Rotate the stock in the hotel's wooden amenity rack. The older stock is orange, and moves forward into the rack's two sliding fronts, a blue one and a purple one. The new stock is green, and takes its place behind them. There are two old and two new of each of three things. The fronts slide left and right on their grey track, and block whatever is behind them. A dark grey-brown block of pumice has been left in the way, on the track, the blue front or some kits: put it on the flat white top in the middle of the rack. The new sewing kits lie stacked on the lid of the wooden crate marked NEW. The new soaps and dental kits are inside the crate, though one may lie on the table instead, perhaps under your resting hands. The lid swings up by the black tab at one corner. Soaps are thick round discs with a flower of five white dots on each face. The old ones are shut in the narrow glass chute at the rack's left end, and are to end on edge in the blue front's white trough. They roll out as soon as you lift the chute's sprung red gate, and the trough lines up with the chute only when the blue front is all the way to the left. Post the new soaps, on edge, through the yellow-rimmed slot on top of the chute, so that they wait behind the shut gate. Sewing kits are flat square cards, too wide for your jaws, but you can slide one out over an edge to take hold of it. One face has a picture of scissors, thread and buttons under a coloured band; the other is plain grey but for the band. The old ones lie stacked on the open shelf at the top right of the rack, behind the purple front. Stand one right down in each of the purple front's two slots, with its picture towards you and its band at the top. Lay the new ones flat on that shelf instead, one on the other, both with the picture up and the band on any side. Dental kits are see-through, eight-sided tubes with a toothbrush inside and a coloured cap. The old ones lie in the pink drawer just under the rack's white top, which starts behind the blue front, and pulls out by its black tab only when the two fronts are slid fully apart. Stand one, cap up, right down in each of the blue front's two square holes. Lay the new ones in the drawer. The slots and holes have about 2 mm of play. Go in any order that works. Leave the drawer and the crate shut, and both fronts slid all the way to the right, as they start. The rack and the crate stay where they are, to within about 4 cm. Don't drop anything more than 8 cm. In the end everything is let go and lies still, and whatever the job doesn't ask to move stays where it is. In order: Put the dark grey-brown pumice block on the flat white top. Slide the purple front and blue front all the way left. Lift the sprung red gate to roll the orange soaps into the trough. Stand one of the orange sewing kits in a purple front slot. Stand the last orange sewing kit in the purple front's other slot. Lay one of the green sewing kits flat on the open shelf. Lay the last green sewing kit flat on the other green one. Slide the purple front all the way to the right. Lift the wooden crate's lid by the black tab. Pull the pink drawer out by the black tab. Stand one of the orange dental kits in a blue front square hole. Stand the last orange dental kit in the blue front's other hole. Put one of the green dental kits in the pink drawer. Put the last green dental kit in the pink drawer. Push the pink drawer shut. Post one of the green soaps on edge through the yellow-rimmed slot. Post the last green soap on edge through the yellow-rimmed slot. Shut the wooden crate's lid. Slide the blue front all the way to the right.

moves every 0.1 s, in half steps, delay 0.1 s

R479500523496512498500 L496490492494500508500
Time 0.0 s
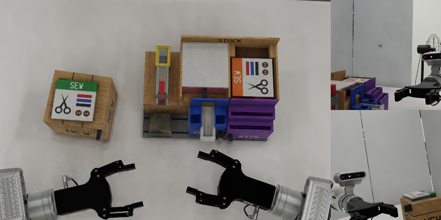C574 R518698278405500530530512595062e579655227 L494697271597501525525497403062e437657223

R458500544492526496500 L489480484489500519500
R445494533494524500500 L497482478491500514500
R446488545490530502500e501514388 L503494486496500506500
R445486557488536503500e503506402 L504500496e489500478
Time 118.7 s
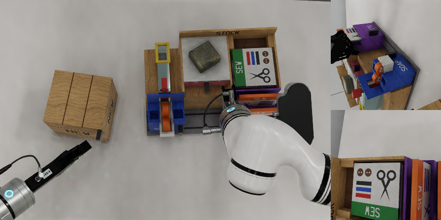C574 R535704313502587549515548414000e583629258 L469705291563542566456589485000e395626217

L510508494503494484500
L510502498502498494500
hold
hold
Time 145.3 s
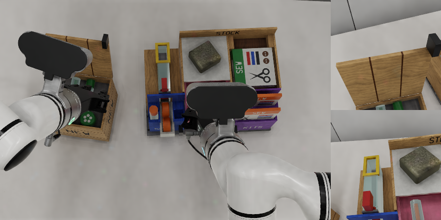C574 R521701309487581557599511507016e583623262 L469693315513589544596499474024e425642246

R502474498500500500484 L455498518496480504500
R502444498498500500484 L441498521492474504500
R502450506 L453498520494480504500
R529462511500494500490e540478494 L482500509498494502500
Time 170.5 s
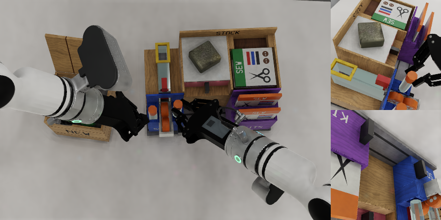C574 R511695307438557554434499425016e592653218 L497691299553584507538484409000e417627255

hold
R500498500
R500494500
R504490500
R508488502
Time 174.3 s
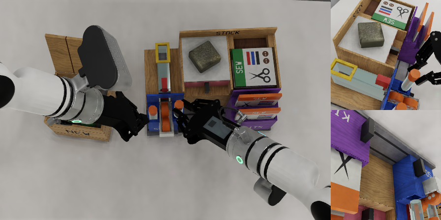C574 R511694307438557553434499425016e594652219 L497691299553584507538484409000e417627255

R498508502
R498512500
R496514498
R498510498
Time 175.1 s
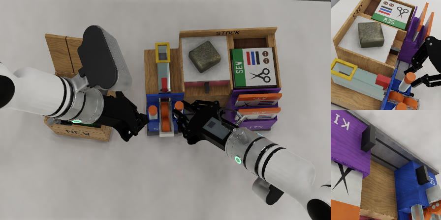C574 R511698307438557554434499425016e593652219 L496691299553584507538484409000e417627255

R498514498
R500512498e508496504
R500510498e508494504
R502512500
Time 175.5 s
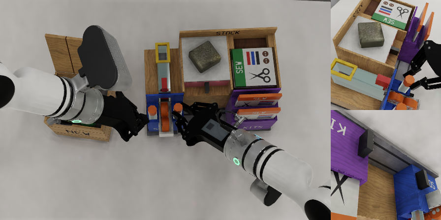C574 R511700307438557554434499425016e594652219 L496691299553584507538484409000e417627255

R500512498
R500506498
hold
hold
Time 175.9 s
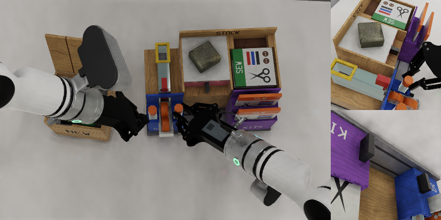C574 R511701307438557554434499425016e594651219 L496691299553584507538484409000e417627254

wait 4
R500502500500500500514 L472506503504508502540
R500502500500500500508 L442512507506518504540
R500500500500500500506 L434514507504514504537
L436510507506514502518
L432512507506520502506
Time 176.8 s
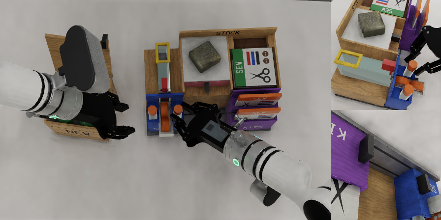C574 R511701307438557554434499425023e594651219 L485693300552585505525490404045e414626253

L436514507504516502500
R514482489 L440512507506516502500
R525466479 L438512505506516502500
R533466480 L440510507504514504500
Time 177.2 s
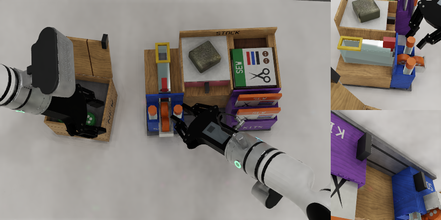C574 R512699305437557553435499424023e595651218 L473695302552586502513495401045e411625251

R522484489 L466504504502508502500
R510496498 L476502503502508500500
L474504503504510500500
L470504505504506502500
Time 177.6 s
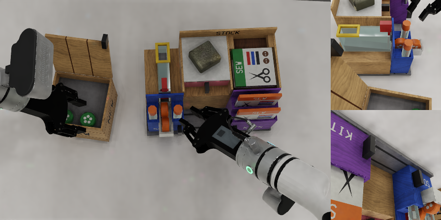C574 R515695303438557553435499424023e598650216 L465697302551586500505497400045e410623251

L478502505502506500500
L482502503500506500500
L488500503
L492500502502504500500
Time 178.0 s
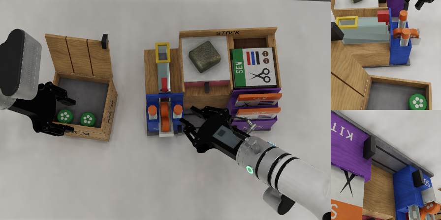C574 R515695303438557553434499425023e598650216 L460698303550586499501498400045e410622252

L488500503
L488500503502504500500
L488500503
L496500502
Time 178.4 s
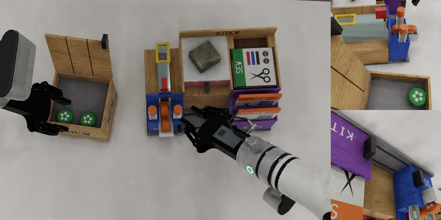C574 R515695303438557554434499425023e598650216 L458698303550587499498499400045e410622252

hold
hold
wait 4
R500500500500500500508 L530496501
R500500500500500500508 L560492499
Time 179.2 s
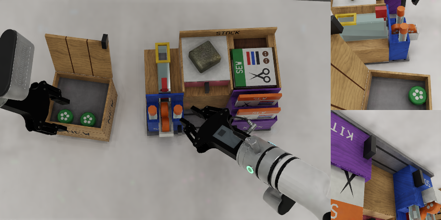C574 R515695303438557554434499425024e599649216 L458698303550587499499499400045e411622252

R500500500500500500506 L558494499
R500500500529474477500 L530516499
R500500500556448451500 L516536499502502502500
R504500502565440443500 L514542497
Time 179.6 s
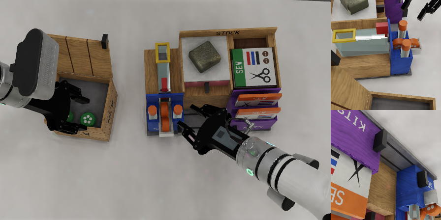C574 R515695303437557553446517418031e601647217 L467699304550586499498500400045e413624253

R502498504567438443500 L508540496
R502498502567438443500 L502524498498500500460
R502498504567440443500 L500510498498500502460
R502498504567438443500 L498502504502500502466
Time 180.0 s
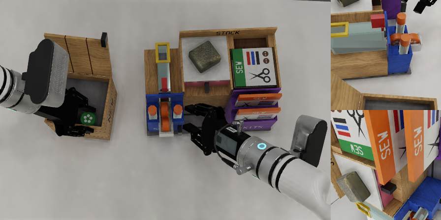C574 R515696303437557553502569428031e608639226 L469705303550586498497499400034e415627253

R500498502567438443500 L498502500502500502467
R502498504569438443500e509468532 L498472498500498500467
R498498500567438443500 L498442498
R499496472542456464500 L519442487505502486490
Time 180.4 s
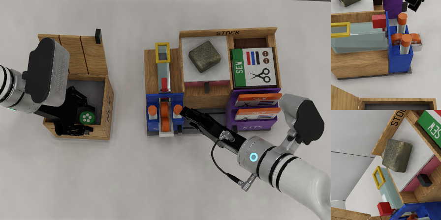C574 R516696303438557553562578489031e612631231 L468701302549587498498499400034e413626252

R499494440519474485500 L543458478513504475490
R503498442508484492500 L539478470509500478490
R505500442506484492500 L541484472509500476490e490542450
R505498436510480492500 L545494472511500471481e495552442
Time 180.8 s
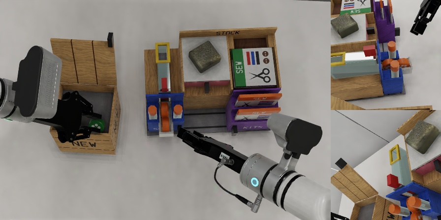C574 R515694293435557549568573505031e615628230 L475694299561579503496507400010e409628246

R503500442508484494500 L538504462505502478500
R503498442508484492500 L543502470507500476500
R503496432508482492500 L553502472511502471500
R505500442506484494500 L545508470505500476500
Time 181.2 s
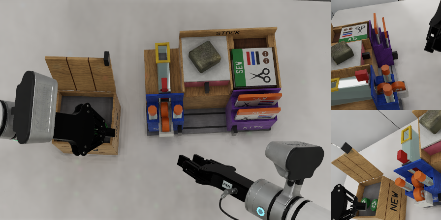C574 R515693279431558543570568520031e618626225 L485695292575565507496515401000e410638235

R505502474504492496500 L551508472507500474500
R502502494 L561510469511502467500
L547510474503500476500
L543506480503500478500
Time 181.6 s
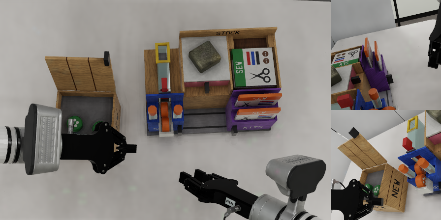C574 R516693275431559542571567523031e620624222 L493696287585552509498521402000e414646228

L545504480507502476500
L547508474503502476500
L529500485501500484500
L523502487501500488500
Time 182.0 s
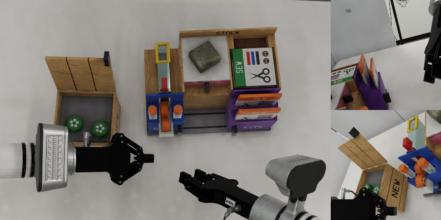C574 R516693275431559542571567524031e620624222 L501698283592538510500525403000e420651225

L522502489503500488500
L523504487501500488500
L520500491502500490500
L516500491502500492500
